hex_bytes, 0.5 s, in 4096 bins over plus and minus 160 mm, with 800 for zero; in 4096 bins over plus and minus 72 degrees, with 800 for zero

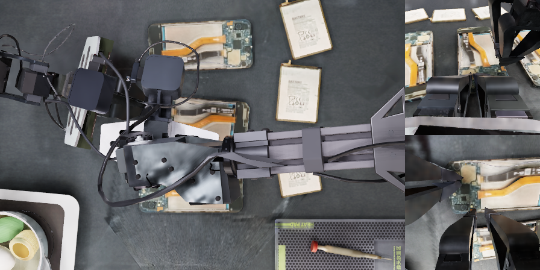R -63 837 10, 5 99 16, 100 -3 -9, 9. L -91 843 59, 86 48 -16, -19 0 -98, 0. Camera 865, -2 100 2, 100 2 0

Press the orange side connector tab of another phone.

7F7803805800800800DD47E8802803800800800FFF
